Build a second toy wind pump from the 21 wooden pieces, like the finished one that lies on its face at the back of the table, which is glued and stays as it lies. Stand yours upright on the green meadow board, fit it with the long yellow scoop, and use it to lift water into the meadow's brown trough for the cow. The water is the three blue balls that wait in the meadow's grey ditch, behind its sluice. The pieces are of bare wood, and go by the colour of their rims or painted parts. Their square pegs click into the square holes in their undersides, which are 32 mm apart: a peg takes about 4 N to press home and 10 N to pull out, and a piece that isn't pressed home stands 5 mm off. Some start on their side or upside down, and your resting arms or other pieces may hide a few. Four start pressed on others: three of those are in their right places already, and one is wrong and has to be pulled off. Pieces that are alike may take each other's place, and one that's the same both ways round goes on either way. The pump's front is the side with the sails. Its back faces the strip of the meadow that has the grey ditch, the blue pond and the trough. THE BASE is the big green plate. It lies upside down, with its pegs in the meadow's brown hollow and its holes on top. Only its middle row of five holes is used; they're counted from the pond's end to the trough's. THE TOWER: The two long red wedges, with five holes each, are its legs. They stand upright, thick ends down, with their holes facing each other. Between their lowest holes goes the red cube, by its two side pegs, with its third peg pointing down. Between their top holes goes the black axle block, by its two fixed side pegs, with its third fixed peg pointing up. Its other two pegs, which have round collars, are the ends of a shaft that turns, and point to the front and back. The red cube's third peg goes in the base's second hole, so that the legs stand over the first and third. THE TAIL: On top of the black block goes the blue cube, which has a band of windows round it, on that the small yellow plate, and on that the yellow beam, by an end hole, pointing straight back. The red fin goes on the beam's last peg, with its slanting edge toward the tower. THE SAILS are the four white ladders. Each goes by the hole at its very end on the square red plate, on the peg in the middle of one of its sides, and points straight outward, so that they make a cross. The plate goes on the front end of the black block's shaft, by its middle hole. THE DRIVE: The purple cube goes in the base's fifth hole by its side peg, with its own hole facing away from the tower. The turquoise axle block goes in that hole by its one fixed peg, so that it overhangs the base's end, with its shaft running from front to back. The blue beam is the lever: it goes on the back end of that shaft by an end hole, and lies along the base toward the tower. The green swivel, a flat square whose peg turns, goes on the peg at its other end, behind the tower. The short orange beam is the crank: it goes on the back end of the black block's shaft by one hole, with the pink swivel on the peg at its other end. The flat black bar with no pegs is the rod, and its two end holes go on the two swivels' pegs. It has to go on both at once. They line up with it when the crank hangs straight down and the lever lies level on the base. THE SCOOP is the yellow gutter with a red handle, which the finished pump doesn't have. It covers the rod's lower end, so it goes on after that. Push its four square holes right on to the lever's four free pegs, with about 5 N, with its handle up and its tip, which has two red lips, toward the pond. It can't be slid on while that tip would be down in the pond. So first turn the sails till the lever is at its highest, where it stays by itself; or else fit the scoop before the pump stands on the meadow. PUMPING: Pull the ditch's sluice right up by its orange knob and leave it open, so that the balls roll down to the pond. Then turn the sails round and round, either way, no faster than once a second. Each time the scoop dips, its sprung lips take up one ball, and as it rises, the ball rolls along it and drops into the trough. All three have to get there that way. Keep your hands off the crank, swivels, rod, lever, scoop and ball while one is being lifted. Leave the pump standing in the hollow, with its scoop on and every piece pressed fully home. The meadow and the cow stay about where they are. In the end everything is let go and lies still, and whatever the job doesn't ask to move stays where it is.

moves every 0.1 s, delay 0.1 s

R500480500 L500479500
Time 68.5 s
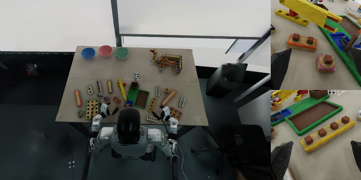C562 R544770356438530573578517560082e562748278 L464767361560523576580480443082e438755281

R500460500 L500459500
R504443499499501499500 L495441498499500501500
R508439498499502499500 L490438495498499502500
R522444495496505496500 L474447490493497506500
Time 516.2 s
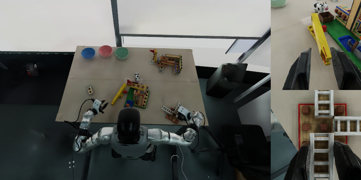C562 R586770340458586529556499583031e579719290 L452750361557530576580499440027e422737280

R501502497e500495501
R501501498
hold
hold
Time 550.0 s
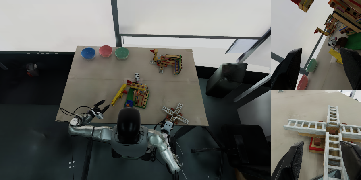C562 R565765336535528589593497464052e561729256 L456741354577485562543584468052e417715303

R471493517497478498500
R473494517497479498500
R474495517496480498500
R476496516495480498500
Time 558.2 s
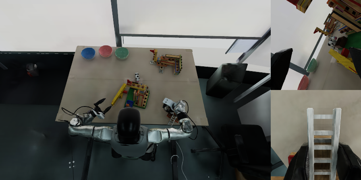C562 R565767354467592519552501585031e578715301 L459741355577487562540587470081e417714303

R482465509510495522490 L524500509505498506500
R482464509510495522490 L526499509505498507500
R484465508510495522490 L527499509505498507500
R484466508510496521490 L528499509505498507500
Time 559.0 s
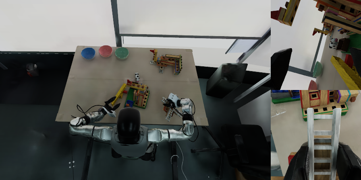C562 R555746359426558532541502591031e578716299 L476743360575493566526595481081e417717305

R485478506510496521490 L528498508506498508500
R485479506510496521490 L528497508506499508500
R485482506510495522490 L528497508506499508500
R486484506510495522490 L528497508506499508500
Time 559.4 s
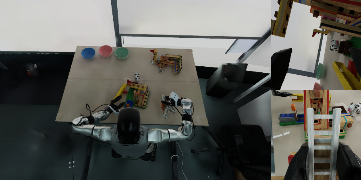C562 R550739362413534535537501593031e577722301 L486743363574496568517598487081e419724309

R486487506510495521490 L528498507506498508500
R487489506510496520490e492517510 L527498507506498508500
R486491506510496521490 L527497508506498508500
R486493505510495521490 L526496508506499508500
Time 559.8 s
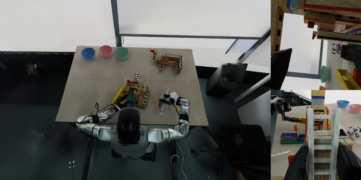C562 R546735365406507533533497594031e574730305 L495744366572500569509599492081e423731315

R484495505509495521490 L526496508506499507500
R485494505509496519490 L523496508506499506500
R489496503506497513490 L516496507505499505500
R489496502505498508490 L509496506504499503500
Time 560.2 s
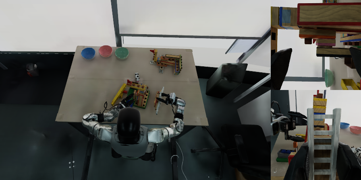C562 R541734367406483528529494595031e570736310 L503744368571502570501600496081e428736320

R488496502503498506490 L507495504503500501500
R486496502503498505490 L508494503503500500500
R486496502503498504490 L507493503503501499500
R487497501502498504490 L507492503503501499500
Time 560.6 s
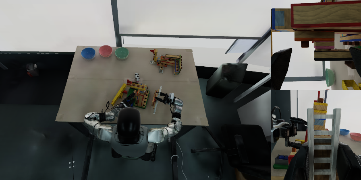C562 R538734368406478527529492595031e568738311 L505745370570503571499600496081e431737322

R487498501502497504490e498499504 L506492503503501499500
R487498501502497504490e498498505 L508491502503501499500
R489498501501498503490 L507493502
R492499500 L506493501503501499500
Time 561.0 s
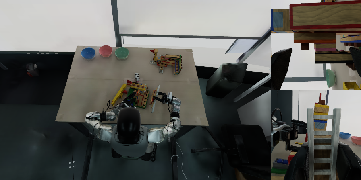C562 R535733368407474525528492596031e567738312 L506745371571503571499600497081e432738323

R494498499 L504492500503501499500
R495498499 L504491499503501499500
R496498499 L504491499503501499500
R496498499 L504491499503501499500
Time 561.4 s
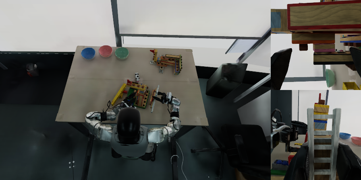C562 R535733368407474525528492596031e567738312 L506745371570503571499600497081e432738324

R496498499 L504492498502502499500
R497499499 L503495498
R498499500 L501497499
L500498500
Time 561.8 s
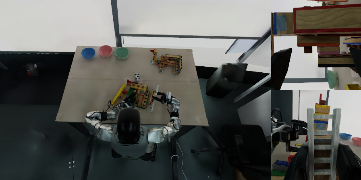C562 R534733368407474524527492596031e567738312 L507744371571502570499600498081e432738324

hold
hold
hold
L505499505
L509498509501500500500
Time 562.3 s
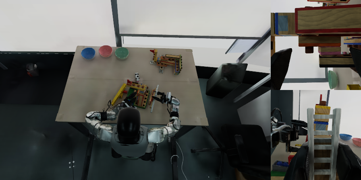C562 R534733368407473524527492596031e567738313 L508743371571501570500600499081e433738325

L509500512
L505503509
L504504507
L504503507
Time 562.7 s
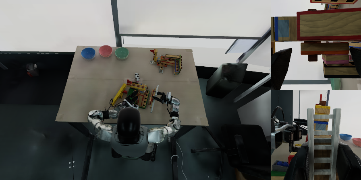C562 R534733368407473524527492596031e567738313 L511742374571500570500600501081e436738327

L503503505
L503503505
L504503505
L504503506
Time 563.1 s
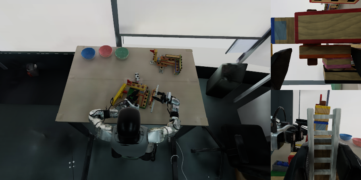C562 R534733368407473524527492596031e567738313 L512742375571500570500600500081e437738328

L504503507
L503503505
L501503503
L501502501500501500460
